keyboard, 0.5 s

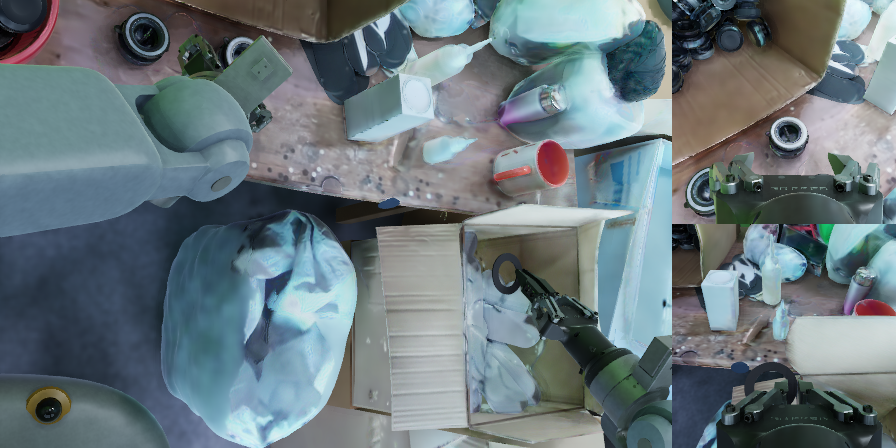R 752 693 68, -3 72 69, 100 -1 5, 11. L 325 754 299, 43 75 50, 76 -1 -65, 81. Camera 858, 53 84 14, 85 -53 0

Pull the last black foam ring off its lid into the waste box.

R> d63 f30 s22 i1 e8 x11
